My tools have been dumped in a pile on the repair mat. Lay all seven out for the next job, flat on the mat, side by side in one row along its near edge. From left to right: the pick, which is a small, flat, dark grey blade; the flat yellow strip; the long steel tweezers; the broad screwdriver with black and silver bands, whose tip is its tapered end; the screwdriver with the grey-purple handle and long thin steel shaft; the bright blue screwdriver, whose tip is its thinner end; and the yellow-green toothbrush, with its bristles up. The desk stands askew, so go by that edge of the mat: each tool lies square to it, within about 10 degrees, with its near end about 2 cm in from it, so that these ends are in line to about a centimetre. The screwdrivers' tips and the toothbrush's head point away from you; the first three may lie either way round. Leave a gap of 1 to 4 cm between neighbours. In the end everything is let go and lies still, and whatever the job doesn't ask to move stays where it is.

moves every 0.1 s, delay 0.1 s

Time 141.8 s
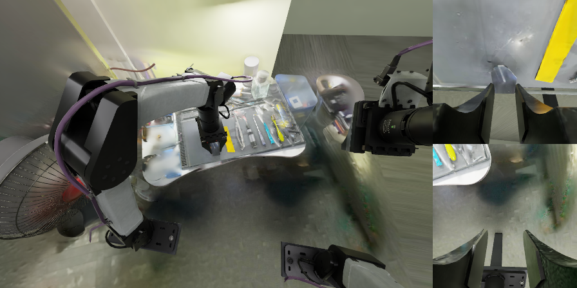C564 R573596295506587548599501485045 L486639317498600494598503521027

L500496501
L500497500
L500497500
L500498500
L501502502
L502505503500501500490
L502508504
L502508503
L502511503
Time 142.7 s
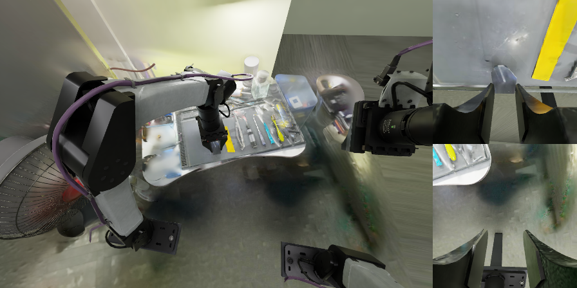C564 R573596295506587548599501485045 L487638318499600496598501521027

L502514503500502501490
L503517503
L502519503
L500518502498502502490
L499517501497502502490
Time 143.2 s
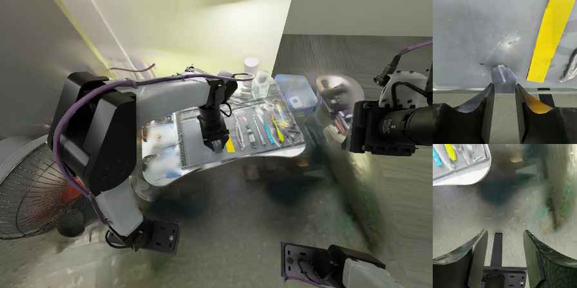C564 R573596295506587548599501485045 L488638319501600498598500521027

L498515500497502502490
L498514500498501502490
L498514500498501502490
L498514500498501502490
L497514499498502502490
L497514499497502502490
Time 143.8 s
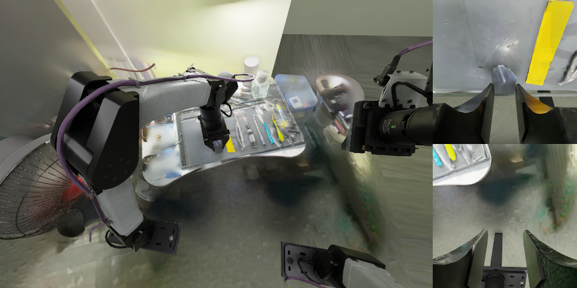C564 R573596295506587548599501485045 L488639320501600498598500521027

L497514499497502502490
L497514498497501502490
L497514498497501502490
L497514498497501502490
L497514498497502502490
L497514498497502502490
L497512498498501502490
L497510499
L497510499
L497510498498501502490
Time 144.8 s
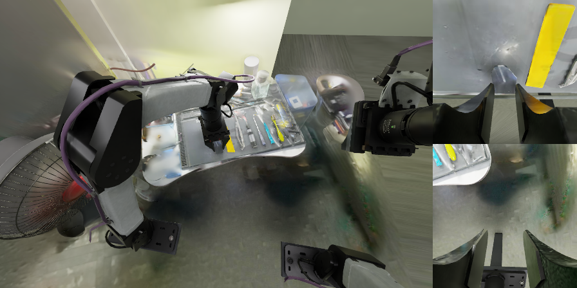C564 R573596295506587548599501485045 L488640320501600498598500521027

L497509498498501502490
L497509498498501502490
L497509498498501502490
L497510498498501502490
L497509498498501502490
L497509498498501502490
L497507499
L497507499
L497507499
L497507499
L497507499
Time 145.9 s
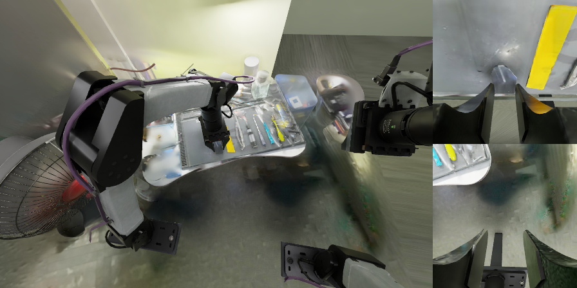C564 R573596295506587548599501485045 L488641320500600497598501521027

L498506499
L498503500
hold
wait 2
L499500500500501500514
L499500500500501500511
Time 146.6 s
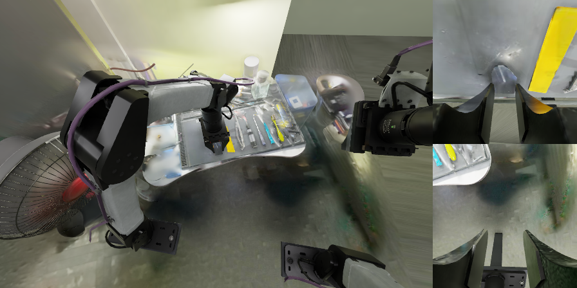C564 R573596295506587548599501485045 L488642319499600496598502520027

L499500500500500500509
hold
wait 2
L501484501504500498500
L502469502507500495500
L500454500509500494500
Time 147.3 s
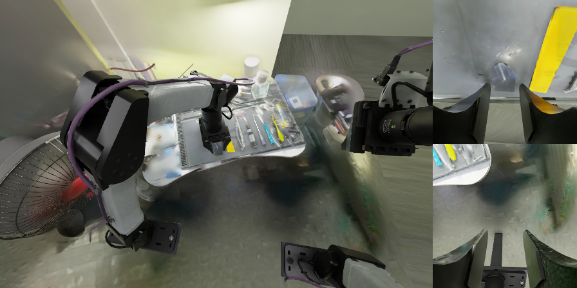C564 R573596295506587548599501485045 L488642319499600496598502519037

L497440498511500493500
L490437488507500495500
L482440478
L474445468497500502509
L471445463494500504509
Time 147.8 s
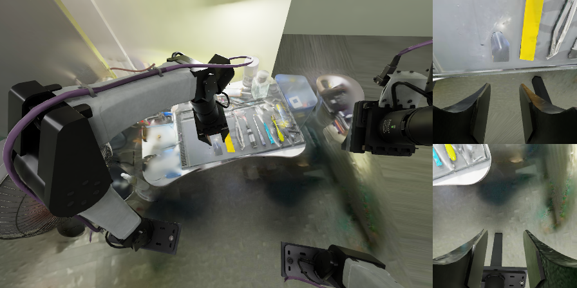C564 R573596295506587548599501485045 L488624319507600507598492519038

L476457471495500504505
L483471479496500503500
L487484486497500502500
L490489490
L492489493
